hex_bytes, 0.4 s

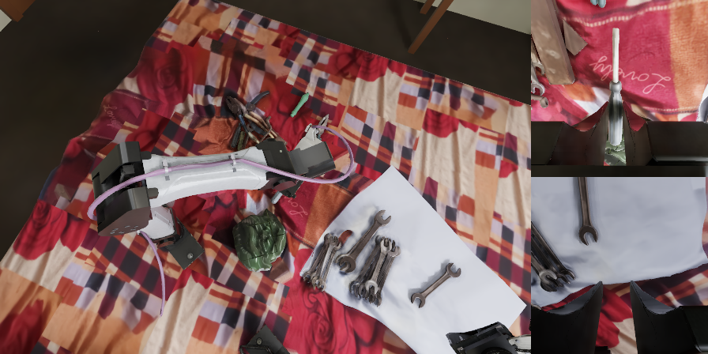R 420 610 -183, 34 91 23, 55 1 -84, 32. L 60 655 183, 22 93 30, 80 0 -60, 15. Camera 756, 0 95 30, 100 0 0

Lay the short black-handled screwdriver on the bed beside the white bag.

800800800800800800A127558BEB2B76E7F296EFFF
